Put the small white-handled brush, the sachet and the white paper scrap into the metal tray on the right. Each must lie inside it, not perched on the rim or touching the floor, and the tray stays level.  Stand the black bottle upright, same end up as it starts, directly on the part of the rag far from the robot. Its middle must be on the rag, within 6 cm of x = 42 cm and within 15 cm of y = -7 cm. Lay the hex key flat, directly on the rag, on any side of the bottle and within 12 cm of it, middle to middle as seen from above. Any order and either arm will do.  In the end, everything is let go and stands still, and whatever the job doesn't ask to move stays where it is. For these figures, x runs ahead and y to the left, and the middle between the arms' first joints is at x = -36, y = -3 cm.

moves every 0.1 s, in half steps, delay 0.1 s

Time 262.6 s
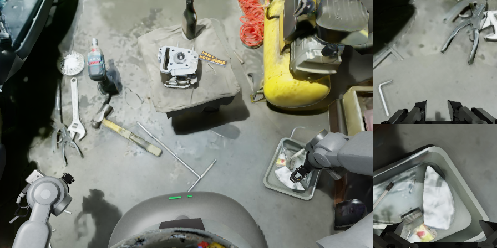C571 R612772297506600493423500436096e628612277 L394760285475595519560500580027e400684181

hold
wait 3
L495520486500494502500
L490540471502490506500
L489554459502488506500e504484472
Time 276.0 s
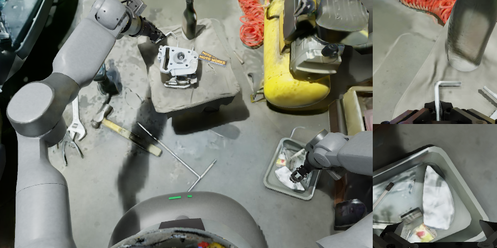C571 R612772297506600493423500436096e628612277 L483723416543582537566499425006e425641304

L494510506
L496504506
L494504502
L494504502
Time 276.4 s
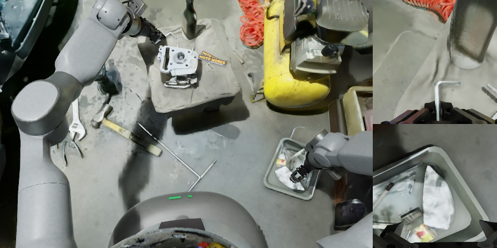C571 R612772297506600493423500436096e628612277 L483725417543583537566500425006e426641305

L496502502
L496502502
L496504500
L496504500
L496502500
L496502500
L496504500
L496502500
L496502500
L496504500
L496504502500500500515
L496502502500500500515
L494502500500500502513
L494504500
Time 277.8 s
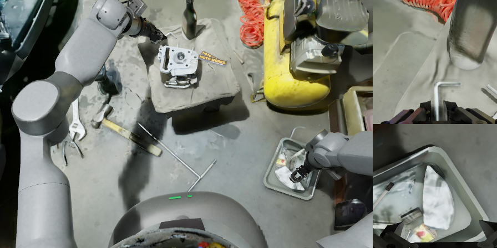C571 R612772297506600493423500436096e628612277 L483724417543582537565500424017e426641305

L494504502
L492504501
L492504501
L490474497
L486444495
L488410499
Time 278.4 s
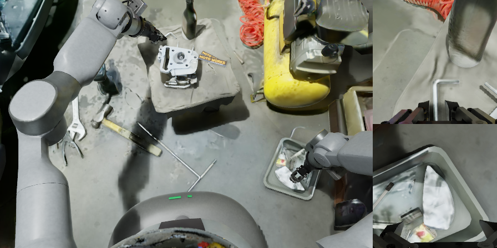C571 R612772297506600493423500436096e628612277 L482722416542583536566500424020e425639304

L496398498
L496396496502500498540
L496398496502500498540
L496408496502500500540
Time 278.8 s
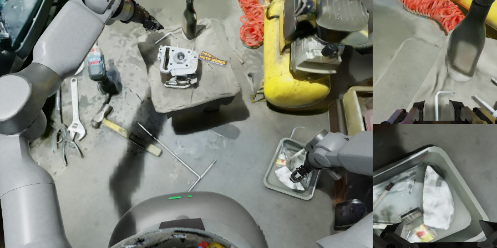C571 R612772297506600493423500436096e628612277 L481703415542583537566500425040e418629303

L488420497502502504540
L488460499500500504536
L490488501500498502523
L494504500500500502509
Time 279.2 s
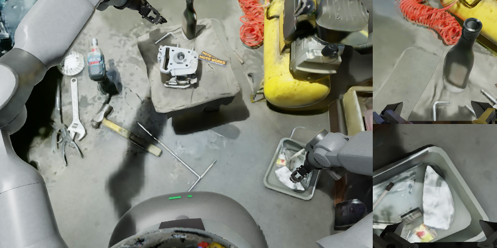C571 R612772297506600493423500436096e628612277 L480690414542583537566500425091e417617303

hold
L498498504
L496496504
L496496504
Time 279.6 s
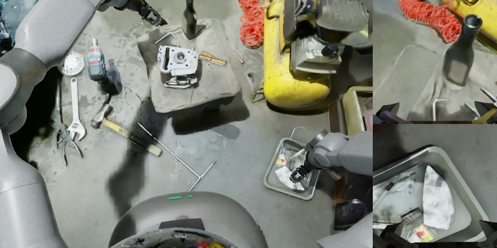C571 R612772297506600493423500436096e628612277 L480691414542583536565500424096e417617303

L496498504
L496498504
L496498504
L496498504
L496498502
L498496502
hold
L498496502
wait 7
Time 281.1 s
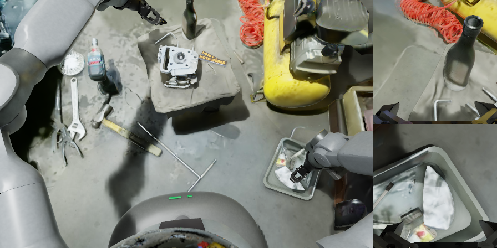C571 R612772297506600493423500436096e628612277 L480690414542583537565500424096e417616303

hold
hold
hold
hold
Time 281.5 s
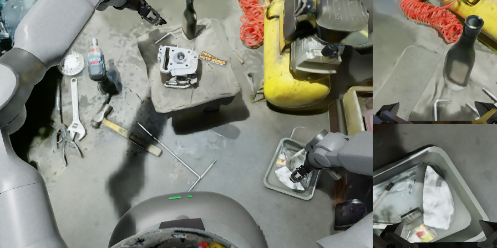C571 R612772297506600493423500436096e628612277 L480690414542583537565501424096e417616303

done
